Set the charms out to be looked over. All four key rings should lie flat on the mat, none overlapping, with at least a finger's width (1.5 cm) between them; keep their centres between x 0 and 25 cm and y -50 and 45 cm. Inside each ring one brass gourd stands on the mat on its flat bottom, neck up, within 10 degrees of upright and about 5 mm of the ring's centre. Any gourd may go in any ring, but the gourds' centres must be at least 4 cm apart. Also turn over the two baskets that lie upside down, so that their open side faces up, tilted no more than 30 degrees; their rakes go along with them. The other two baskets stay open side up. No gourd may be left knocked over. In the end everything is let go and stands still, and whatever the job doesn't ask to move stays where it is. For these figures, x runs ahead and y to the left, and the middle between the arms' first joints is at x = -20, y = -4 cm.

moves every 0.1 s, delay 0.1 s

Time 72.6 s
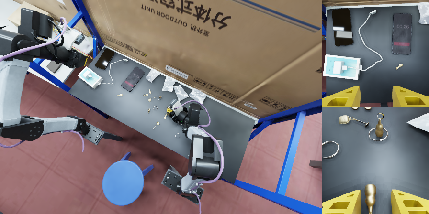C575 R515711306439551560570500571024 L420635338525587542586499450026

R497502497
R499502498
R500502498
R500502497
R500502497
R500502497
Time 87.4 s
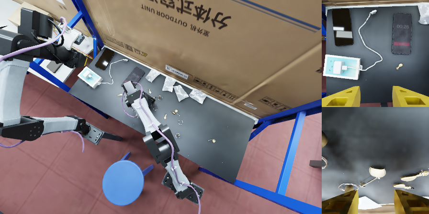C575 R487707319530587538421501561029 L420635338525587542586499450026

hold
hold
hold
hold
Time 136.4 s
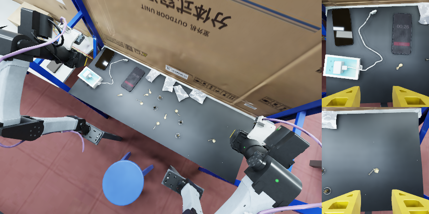C575 R577638256525587543587499451025 L420635338525587542586499450026

R494497496
R496498497
R497499498
R498498498
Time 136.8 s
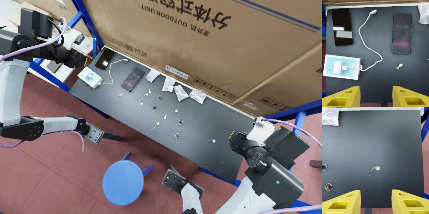C575 R576638255523588542588500452025 L420635338525587542586499450026

R499498499
R500497499
R500497500
R500497500
hold
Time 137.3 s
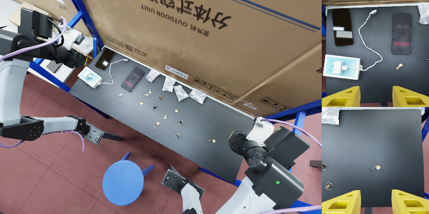C575 R576638255523588542588500452025 L420635338525587542586499450026

hold
hold
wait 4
L506505498499501501508
L511510495498501501508
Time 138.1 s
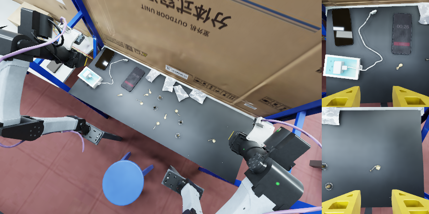C575 R576638255523588542588500452025 L420635338525587542586499450027

L521519491496501502505
L527525490496500503500
L522520493498499503500
L521519494499497503500
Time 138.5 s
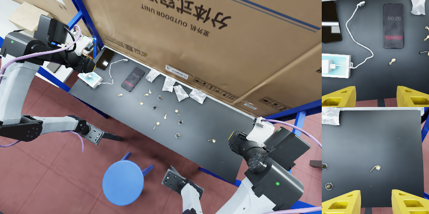C575 R576638255523588542588500452025 L429642333525591533583498444034

L522520495499496502500
L528525492498497503500
L520518496499497502500
L520519498499496502500
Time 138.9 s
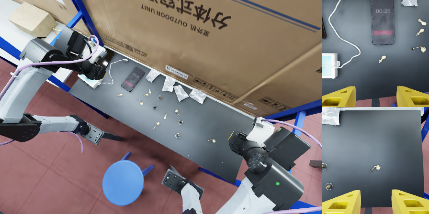C575 R576638255523588542588500452025 L437649328523593529581498442034

L523523498498496503500
L529531495496497505500
L522525497497497504500
L521524498497497504500
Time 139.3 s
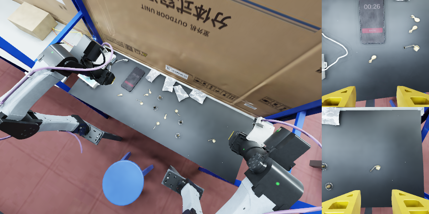C575 R576638255523588542588500452025 L446656325521595525581498441034

L523524496498497504500
L530530492497498504500
L522526495497498504500
L520525496497497504500
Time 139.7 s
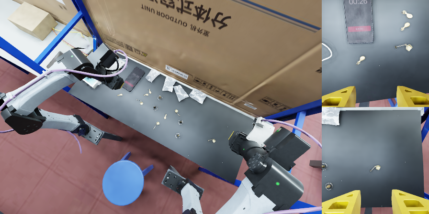C575 R576638255523588542588500452025 L454663322518596520580497440034

L523526495497497504500
L529531491497499505500
L522526493497499505500
L521525494498498505500
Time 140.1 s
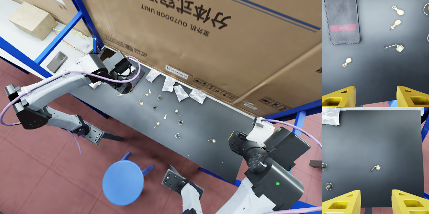C575 R576638255523588542588500452025 L462670319515598516579497439034

L523526493497498505500
L529530490497499505500
L523523494498499504500
L525519495498499502500
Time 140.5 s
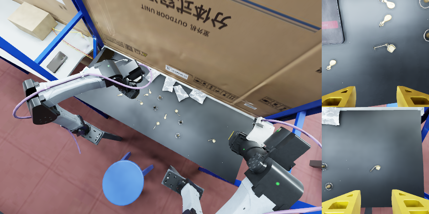C575 R576638255523588542588500452025 L467678316510599511579499439034

L528518495498499502500
L535523490497500502500
L525520491497500503500
L524520491497499503500
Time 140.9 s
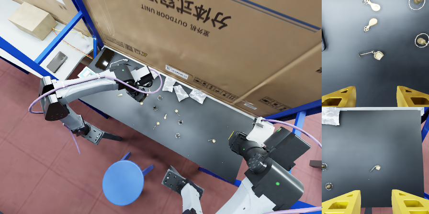C575 R576638255523588542588500452025 L477686313507599508578500437034

L527520491496499503500
L528521489496500503500
L526524486495500504500
L522522487495500504500
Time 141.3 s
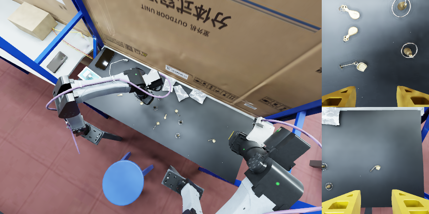C575 R576638255523588542588500452025 L484691312505600507578500437034

L520518489495499503500
L513513491496499503500
L509512491496499503500
L508511491497500503500
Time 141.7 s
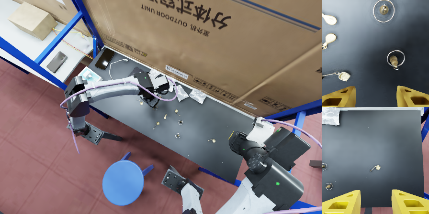C575 R576638255523588542588500452025 L490696310504600504577499437034

L508512491497500504500
L507513490496500504500
L505512491496500504500
L503512492497499504500
